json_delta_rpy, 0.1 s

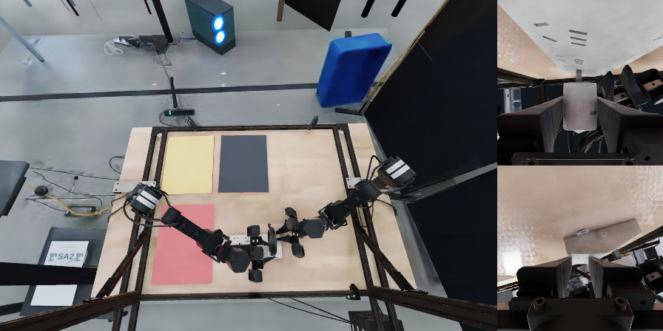R -164 -97 34, -17 83 -53, -96 -3 27, 20. L -222 -65 67, 5 -90 -44, 100 2 8, 36. Camera -263 20 929, 42 -1 -91, -2 -100 0

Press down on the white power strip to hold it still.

{"right": {"position": {"x": 0.6, "y": 0.1, "z": 0.2}}, "left": {"position": {"x": -0.1, "y": -0.7, "z": -0.4}, "grip": 0.00}}
